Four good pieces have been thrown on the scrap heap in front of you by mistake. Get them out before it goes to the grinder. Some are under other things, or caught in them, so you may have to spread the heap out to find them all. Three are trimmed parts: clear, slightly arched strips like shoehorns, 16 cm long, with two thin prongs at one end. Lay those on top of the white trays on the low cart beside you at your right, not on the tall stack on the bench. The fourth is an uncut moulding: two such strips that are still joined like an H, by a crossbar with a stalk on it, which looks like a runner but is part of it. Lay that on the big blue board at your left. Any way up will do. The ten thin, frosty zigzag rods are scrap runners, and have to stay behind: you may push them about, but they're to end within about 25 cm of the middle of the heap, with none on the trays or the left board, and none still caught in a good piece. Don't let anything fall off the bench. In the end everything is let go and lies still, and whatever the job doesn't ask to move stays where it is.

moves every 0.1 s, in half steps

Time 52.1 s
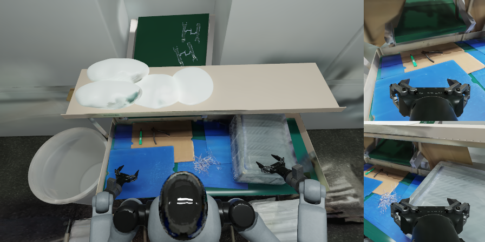C559 R603765346465558574591503541102e605729207 L406799346524559577595501470102e402753198

R473502513498488498500 L528504505500514500500
R444504526497474495500 L555510509498530502500
R407506541493456493500e577446576 L587518515498548502500e390484556
R389506550492448490500e594438607 L608522519498560502500e363484588
R378510552490442488500 L615526518496564501500
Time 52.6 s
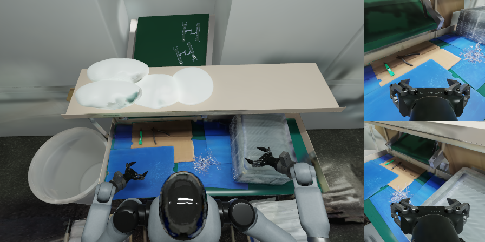C559 R586765354450562560577500564102e617722219 L424802350547560565581501441102e384751208

R380512554492442488500 L614526520496564501500
R390532544491442484500 L612528519497564504500
R400554532488442479500 L612526519497566504500
R420584511484452466500 L604526518495562503500e427478702
R440606495484460454500 L594526520497556504500e475516683
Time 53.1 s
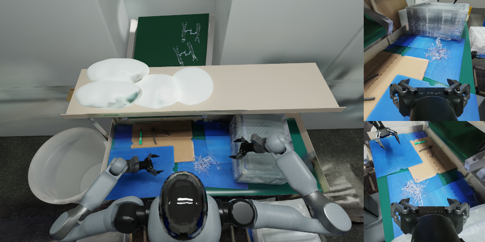C559 R560780364446581523535497594102e632715263 L458808355575562522528500404102e357750255

R449612478484462456500 L569522513497540504500
R455610471485464461500 L548514513498528502500
R470586474487474471500 L523506508498514500500
R475560479492482480500 L505502507
R490530490496492491500e493486537
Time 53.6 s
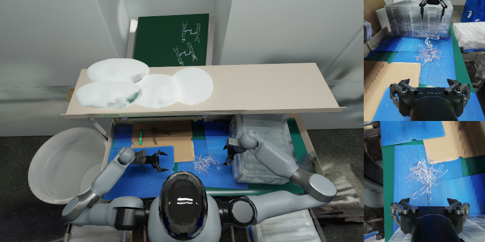C559 R552802359468595504512500599102e631714287 L466811357577563509512499401102e360757272

R493508495e497486516
R501498504
R499500504
hold
hold
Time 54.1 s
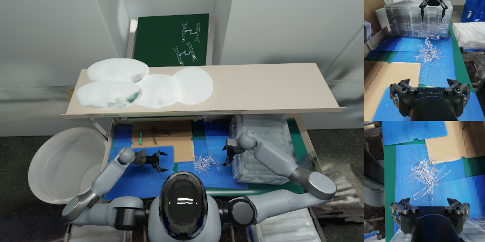C559 R551802358468595503511500599102e631712287 L466811357577563508512499401102e361758273

hold
hold
R516474499502500502500 L532484502507512505460
R533448496501500506500 L564470504516524513460
R554418496502500511500 L608450508525540519460
R564404496502502513500 L631446509528548524460
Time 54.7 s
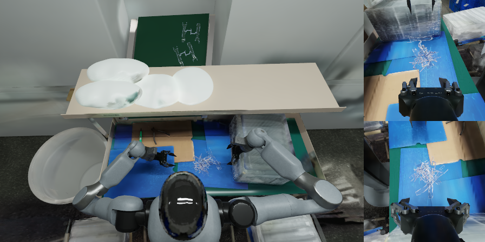C559 R558790357463593503510501600102e632712280 L482805358569572501490511401055e369762290

R555420502502504511500 L644452511530554524471
R538444501503502507500 L641472509532556526484
R519472497 L641486511532554526500
R508490500 L640492512531554528500e636436664
L634496515529552528500e641414647
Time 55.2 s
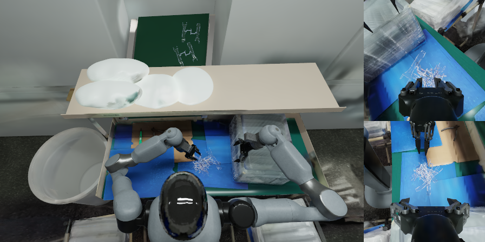C559 R565781357459591505511500599102e633713272 L521798360549587494439529426032e399759332

L625498520529548528500
L589520515519532520500
L561534510512518512500e570454538
L529556510505506507500e529470520
L524556504
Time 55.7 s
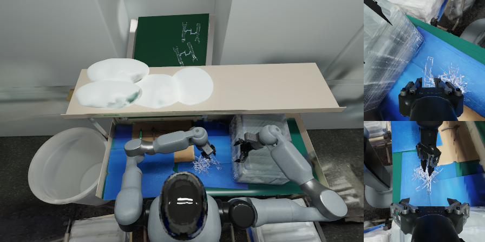C559 R565781357459591504511500599102e633713272 L540805361536593497421529446032e422746348

L506540501
L502514498e502498502
Le497492504
L499500504
hold
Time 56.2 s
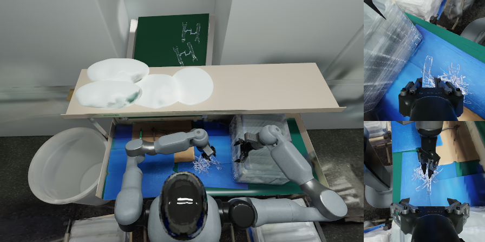C559 R565781357459591504511500599102e633713272 L540809361536593496421528446032e423746348

hold
L509518504500498498500
L517538507503498496500
L516546499
L515542495e512498502
L515530497e511490506
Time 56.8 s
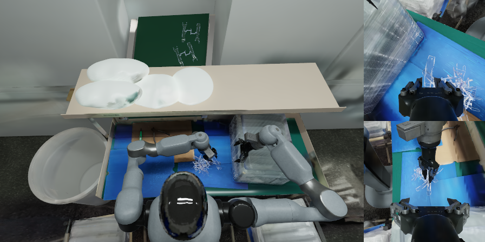C559 R565781357459591504511500599102e633713272 L544817362538593498422530445032e425749347

L508524501
L504510501500500500467
L502504498500500500467
L500502498500500500479
L500502498500500500479
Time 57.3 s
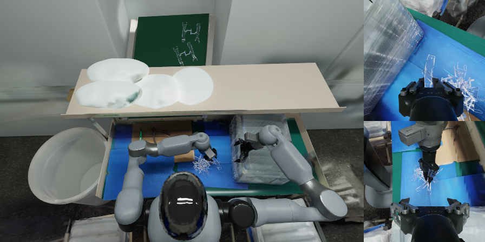C559 R565781357459591504511500599102e633713272 L545819362537593498422530445022e426748347

L500502498500500500479
hold
hold
hold
hold
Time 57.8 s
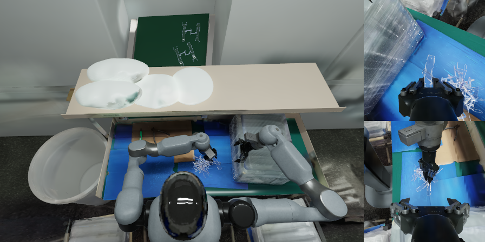C559 R565781357459591504511500599102e633713272 L545819362537593498422530445022e424749347

hold
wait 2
L496488499505500485490
L492474499510500471490
L483466495511500461490
L488458490515502454490
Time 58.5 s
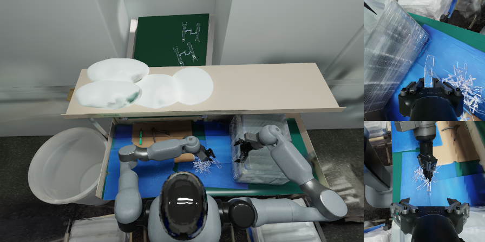C559 R565781357459591504511500599102e633713272 L543814363557582505432551448021e410754340

L482464486515502452490
L483468484515502452490
L478476488515500454490
L478480490515500454490
L475486491515500456490e439532413
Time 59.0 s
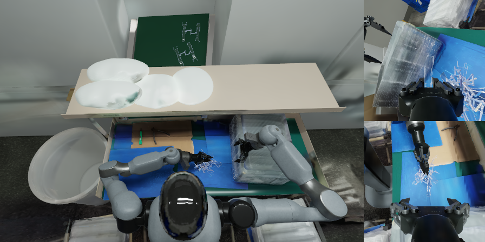C559 R565781357459591504511500599102e633713272 L538806360587548514461583459021e386762320

L473492493513500456490e453532418
L476498497509498465490
L481502504506498477490
L499476508504498491490
L514450513
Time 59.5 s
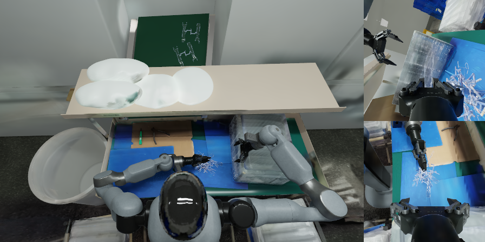C559 R565781357459591504511500599102e633713272 L535801359595526518482592464021e380766309

L522432512
L524430511
L513462507
L505480505e504506499
L499494504e503506494
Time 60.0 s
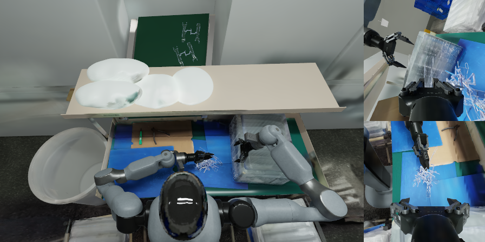C559 R565781357459591504511500599102e633713272 L538792361595525518482592465021e381766312

L502494502
L502496502
L502496502
L500496502
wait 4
L479502514513506507490
L460504529528510515490
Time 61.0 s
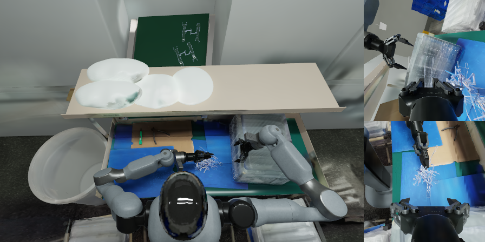C559 R565781357459591504511500599102e633713272 L536791362595527516478594473021e380764312

L436510549543510522490
L428512547550516526490
L441518532550520528490
L461520515548520525490
L475526491548526525490e492490500
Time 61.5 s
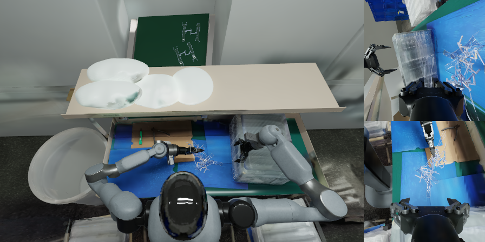C559 R565781357459591504511500599102e633713272 L522796369589542516455587522021e374754314

L479530484550528528490e494490501
L481528482550528526490
L480532478550530526490
L477540473548534527490
L473544470546540527490
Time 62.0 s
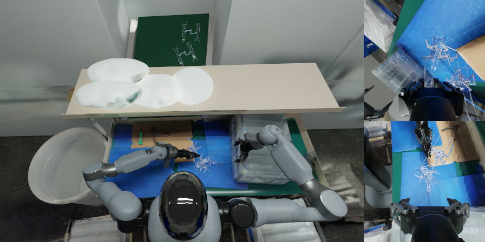C559 R565781357459591504511500599102e633713272 L517805364582556516449556566021e372750315

L469546472544540527490
L468548476542538526490
L476534477533530520490e497464518
L483522483523522517490e497466518
L484488487513512509490
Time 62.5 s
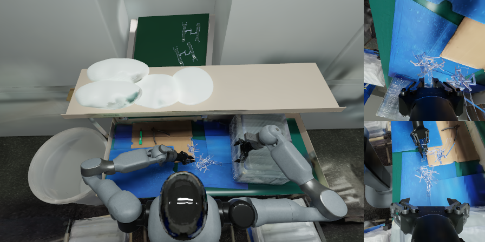C559 R565781357459591504511500599102e633713272 L509815359573567514466517592021e371743319

L485460485
L483446491
L489442494e482460497
L495464495e491470502
L498490498
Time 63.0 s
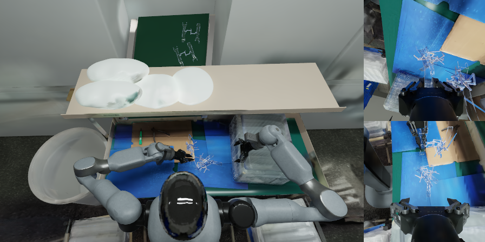C559 R565781357459591504511500599102e633713272 L506804358572568514467516593021e367735317

L499504494
hold
hold
hold
hold
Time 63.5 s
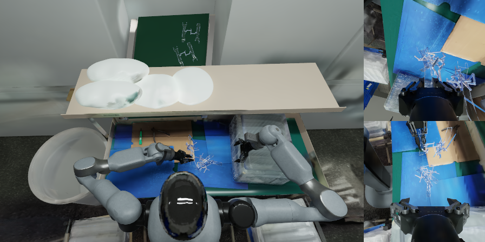C559 R565781357459591504511500599102e633713273 L506805357572568514467516593021e367735317

hold
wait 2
R475514516500498508460 L502508500500506488490
R450528529501498516460 L502516502499512473490
R422550544501496525460 L493536505495514464490
R404562557502494531460 L492540509496516456490
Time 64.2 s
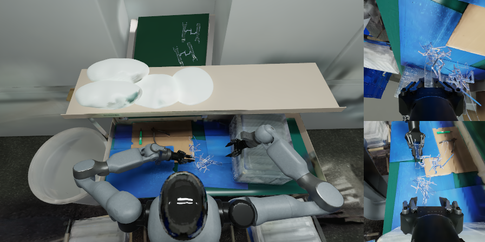C559 R552786365445584505508499600056e631713281 L508806356587548505482523596021e366738314

R397570560500494533469 L490540510496512467490
R397570560498494532481 L490534512496508479490
R404566557498494530493 L497514507498504487490
R408564558501496529500 L495512505
R433552544500498520500e461506586
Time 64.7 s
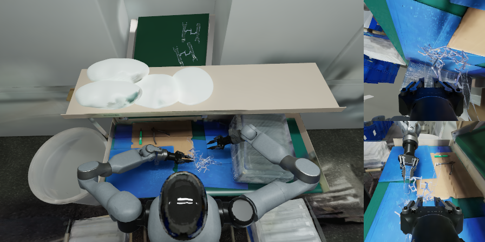C559 R529799378425566503503499600031e625717304 L506811358594535500490526596021e367743314

R454538530499498514500e465492569
R482520519
R497510507
hold
hold
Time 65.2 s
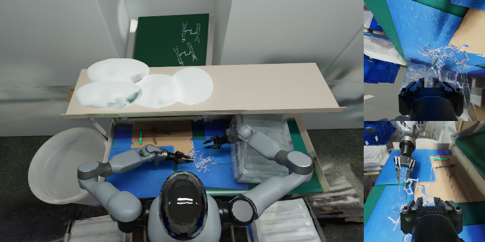C559 R523804382421561502502500600030e621716312 L506811357594535499491526596021e368743314

hold
hold
hold
hold
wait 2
R478510496498492487485
